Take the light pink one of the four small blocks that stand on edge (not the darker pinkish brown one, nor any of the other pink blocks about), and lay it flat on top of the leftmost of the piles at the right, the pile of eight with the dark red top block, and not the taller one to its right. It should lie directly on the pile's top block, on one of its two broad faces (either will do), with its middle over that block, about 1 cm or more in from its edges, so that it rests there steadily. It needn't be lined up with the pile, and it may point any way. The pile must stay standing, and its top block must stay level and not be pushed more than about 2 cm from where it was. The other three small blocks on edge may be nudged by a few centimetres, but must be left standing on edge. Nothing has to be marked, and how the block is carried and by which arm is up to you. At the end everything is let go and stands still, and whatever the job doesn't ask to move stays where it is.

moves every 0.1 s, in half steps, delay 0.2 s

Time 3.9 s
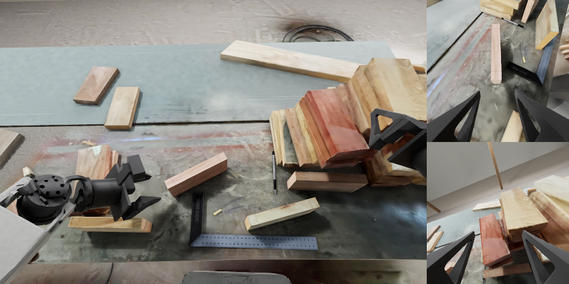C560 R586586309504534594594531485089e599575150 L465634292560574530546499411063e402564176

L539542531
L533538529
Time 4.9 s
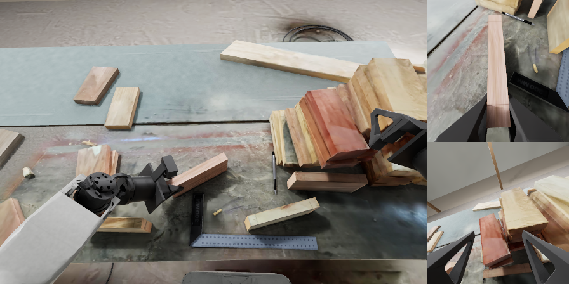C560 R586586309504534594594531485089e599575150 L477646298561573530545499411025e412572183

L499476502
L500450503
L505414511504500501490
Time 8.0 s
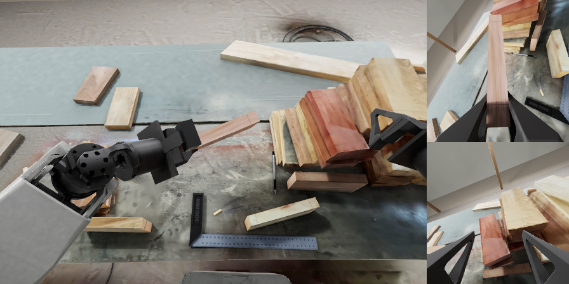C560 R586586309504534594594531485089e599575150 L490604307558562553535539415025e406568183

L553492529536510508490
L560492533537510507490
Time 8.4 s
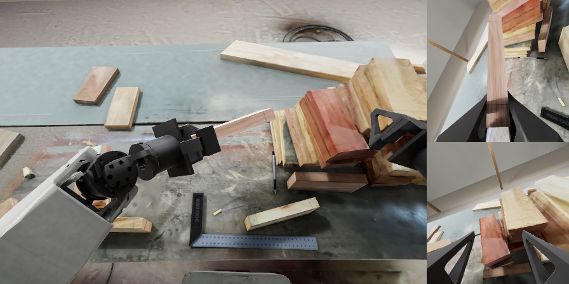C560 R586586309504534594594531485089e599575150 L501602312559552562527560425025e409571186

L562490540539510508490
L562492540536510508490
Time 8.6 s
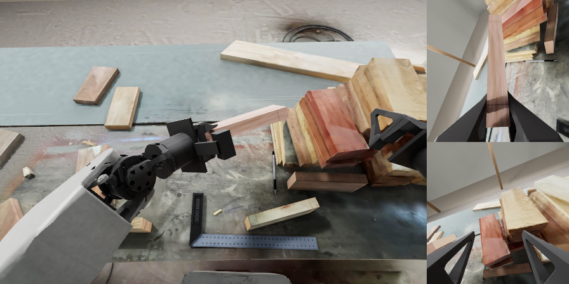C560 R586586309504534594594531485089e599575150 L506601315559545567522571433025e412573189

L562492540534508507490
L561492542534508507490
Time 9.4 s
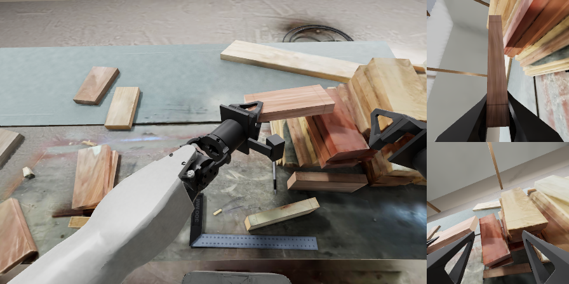C560 R586586309504534594594531485089e599575150 L532600329565516574506596474025e427580205

L534496525519504504490
L537496524524506505490
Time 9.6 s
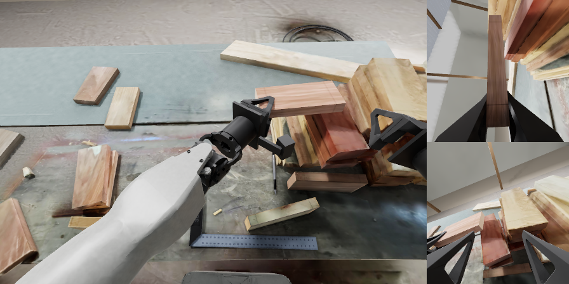C560 R586586309504534594594531485089e599575150 L537599332567510574504598483025e431581208

L537502527523506506490
L524500518512502504490
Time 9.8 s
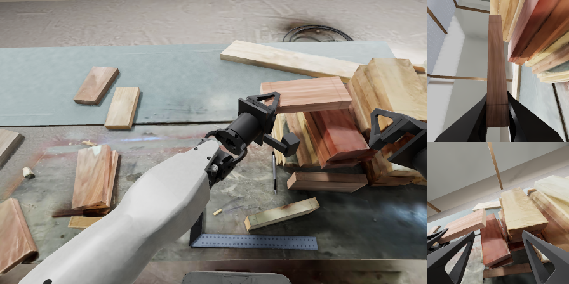C560 R586586309504534594594531485089e599575150 L539599334568505573502600491025e433581211

L523492512509502501490
L521498512507500500490
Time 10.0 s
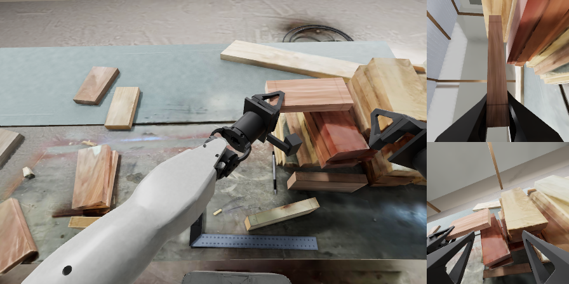C560 R586586309504534594594531485089e599575150 L542599336569503572501600495025e435582214

L519500514
L519498511504500501490
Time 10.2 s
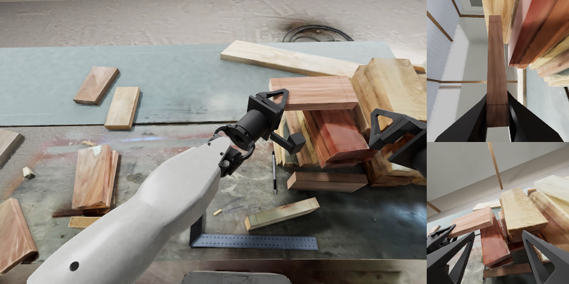C560 R586586309504534594594531485089e599575150 L544599337569502572500600498025e436582215

L519498508
L517498510
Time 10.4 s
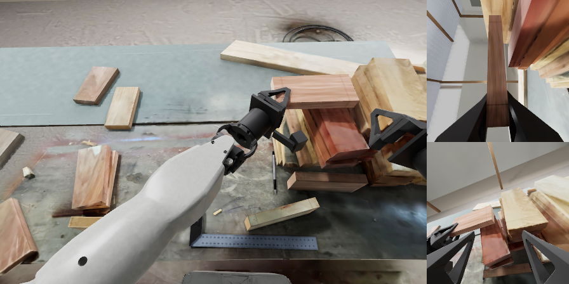C560 R586586309504534594594531485089e599575150 L546599338569501572500600498025e438582216

L516498509504500501490
L516498509
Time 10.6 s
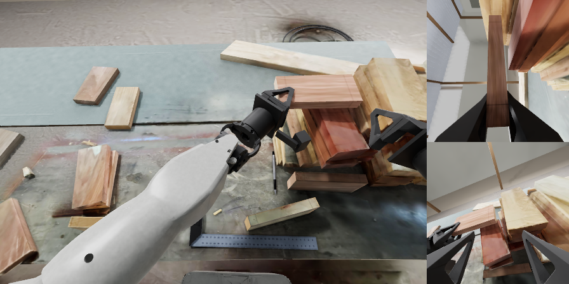C560 R586586309504534594594531485089e599575150 L547599338570501572500600498025e439582217

L510498507
L505498504
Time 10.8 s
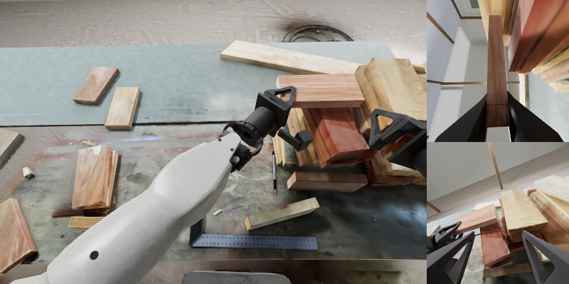C560 R586586309504534594594531485089e599575150 L549599339570501571500600500025e440582218

hold
hold
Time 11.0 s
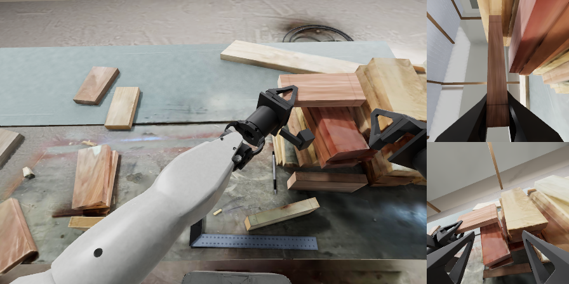C560 R586586309504534594594531485089e599575150 L549599339570501571500600500025e441582218

L507504500502500504490
L513508499
L512512501499500504490
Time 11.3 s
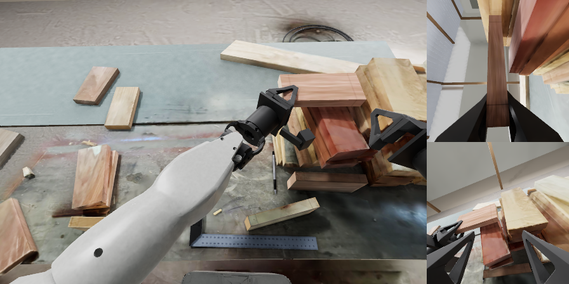C560 R586586309504534594594531485089e599575150 L549599339570501571499600500025e441582219

L510512500
L507514500499500504490
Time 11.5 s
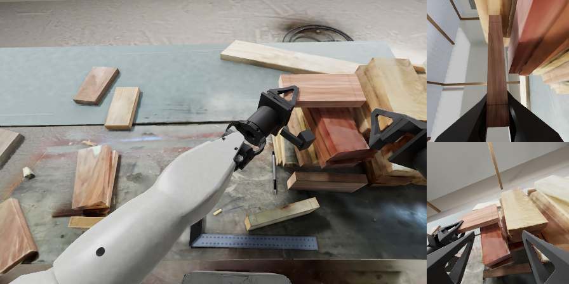C560 R586586309504534594594531485089e599575150 L550600339570502571498600500025e441582219

L506510502
L503510502
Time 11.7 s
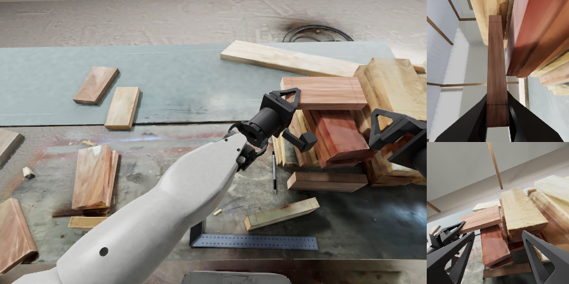C560 R586586309504534594594531485089e599575150 L551602338571503571497600500025e442582219

L503508502
L502506501
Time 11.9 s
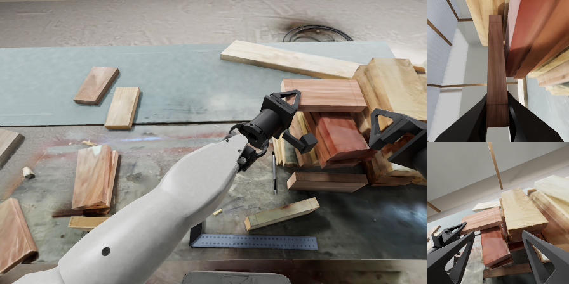C560 R586586309504534594594531485089e599575150 L552603339571503571496600499025e442582219

hold
hold
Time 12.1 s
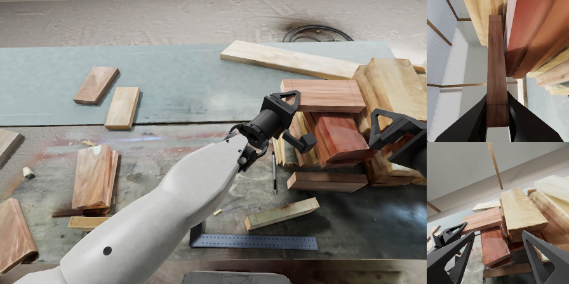C560 R586586309504534594594531485089e599575150 L552604339570504571496600499025e442582219

hold
L502500501502500501540
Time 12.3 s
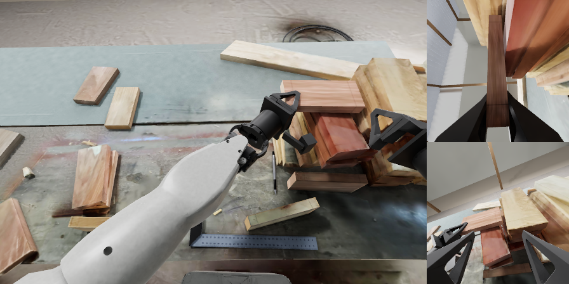C560 R586586309504534594594531485089e599575150 L552604339570504571496600499025e442582219

L502500501502500501540
L500502503500498500540
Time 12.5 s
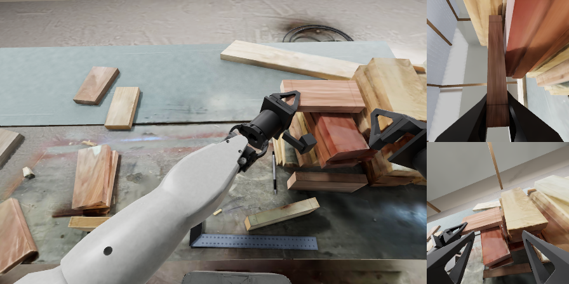C560 R586586309504534594594531485089e599575150 L552603339570503571496600500030e442582220

L498510499499498502520
L500512497498500503506
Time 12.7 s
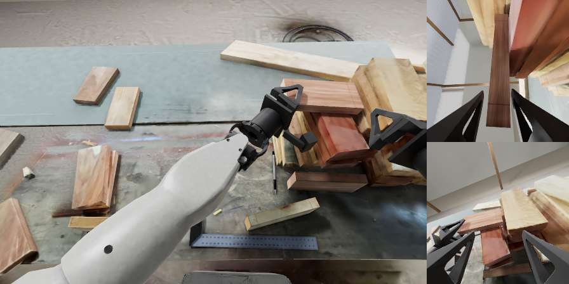C560 R586586309504534594594531485089e599575150 L552602339570501571497600501064e443582220

L497514498
L497514498
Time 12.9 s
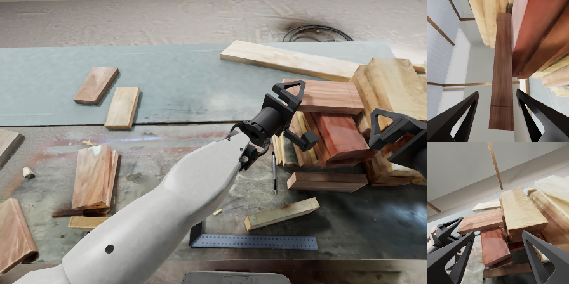C560 R586586309504534594594531485089e599575150 L552601339570501571497600502069e443582220

L498514496
L480514490496500502521
L464510484499500502521
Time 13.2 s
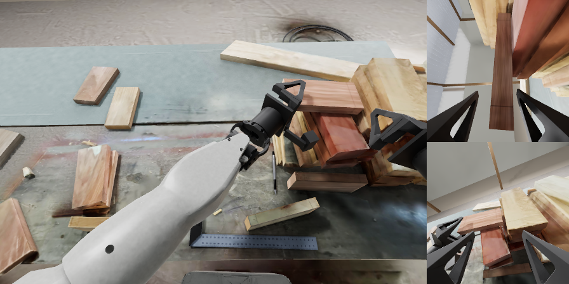C560 R586586309504534594594531485089e599575150 L552602339570501571497600501069e443582220

L444510479498500503512
L428516473
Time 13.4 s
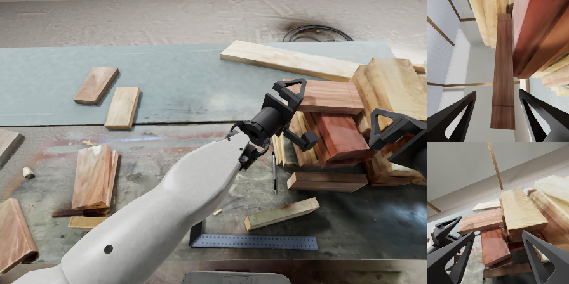C560 R586586309504534594594531485089e599575150 L551600339570500571497600503088e441582219

L425508471
L429500471
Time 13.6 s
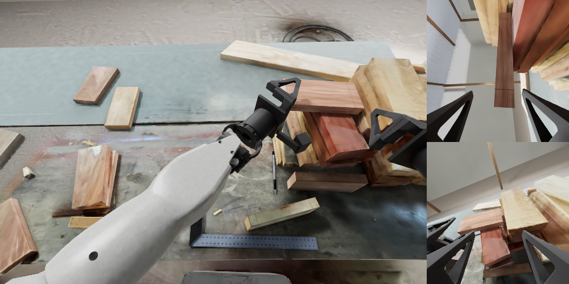C560 R586586309504534594594531485089e599575150 L544600337570501571497600502089e436581216

L455502480
L461490482
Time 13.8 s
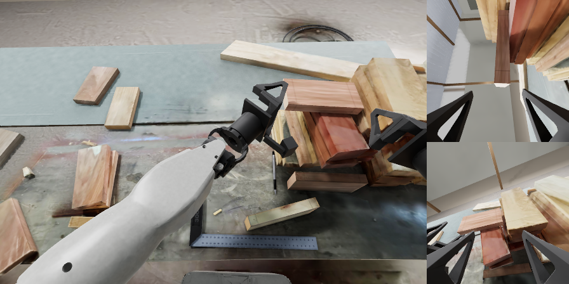C560 R586586309504534594594531485089e599575150 L537599334570501571496600502089e430580214

L460474481
L464458482
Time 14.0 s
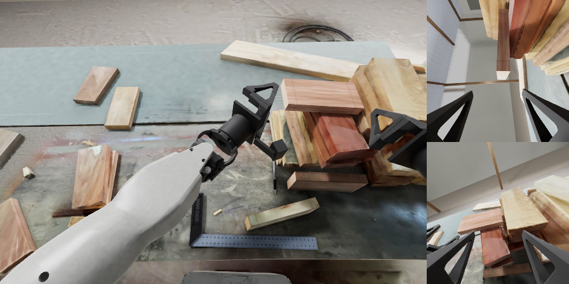C560 R586586309504534594594531485089e599575150 L534599333570502572496600501089e426579211

L467464488
L483484493
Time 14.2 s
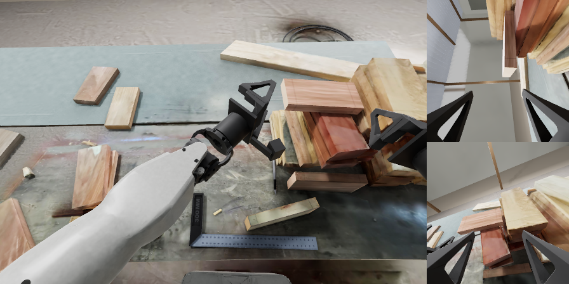C560 R586586309504534594594531485089e599575150 L531593331570501571497600502089e423578210

L495498494
L500510497
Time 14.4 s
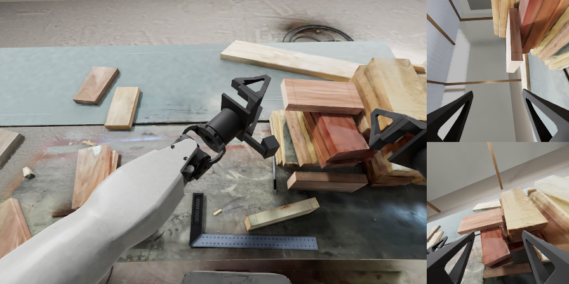C560 R586586309504534594594531485089e599575150 L528589331570501571496600502089e420577209

L497512498
L497512498
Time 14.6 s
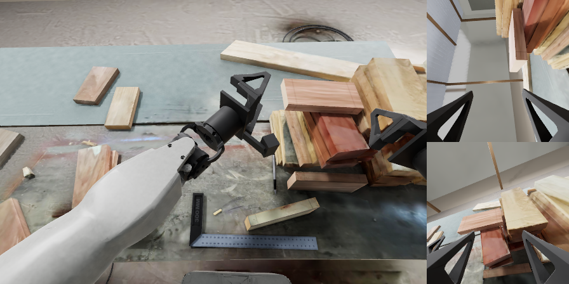C560 R586586309504534594594531485089e599575150 L528589331570501571496600503089e420576209

L498510499
L500512497
L498510499
L498510499
L498510499
L498512499
L498510499
L498508499
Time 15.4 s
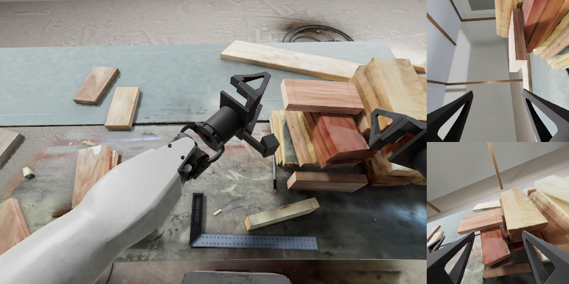C560 R586586309504534594594531485089e599575150 L528589331570501571496600502089e420576209

L498510499
L498508499
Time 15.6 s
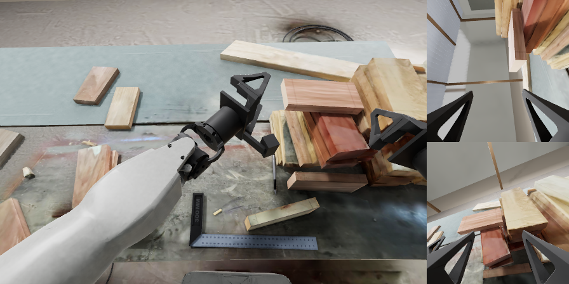C560 R586586309504534594594531485089e599575150 L528589331570502571496600502089e420576209

L498508499
L498510499
L498508499
L498508499
L498508499
L498508499
L500508497
L498508499
L498506499
hold
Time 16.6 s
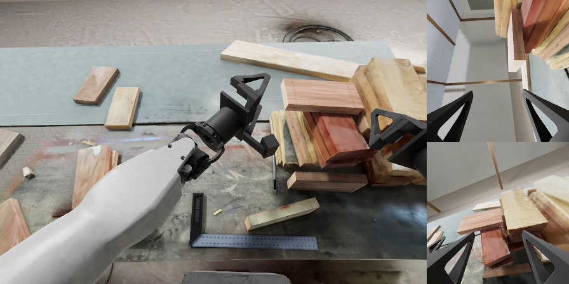C560 R586586309504534594594531485089e599575150 L528590330570502571496600501089e420576209

hold
hold
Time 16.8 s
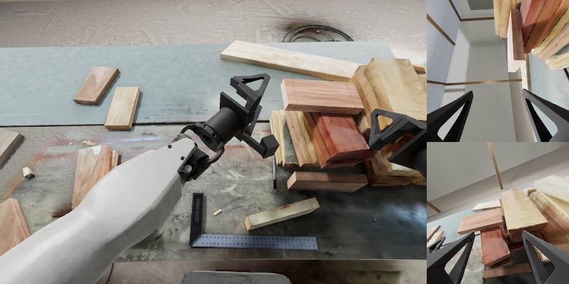C560 R586586309504534594594531485089e599575150 L528590330570502571496600501089e420576209

hold
hold
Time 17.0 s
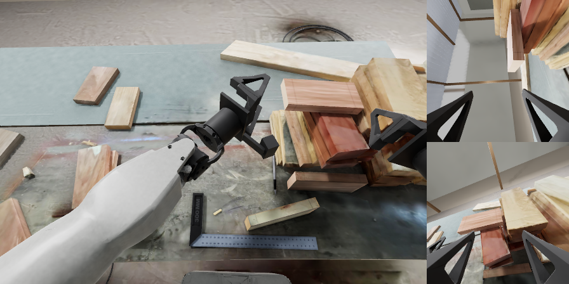C560 R586586309504534594594531485089e599575150 L528590330570502571496600501089e420576209

done
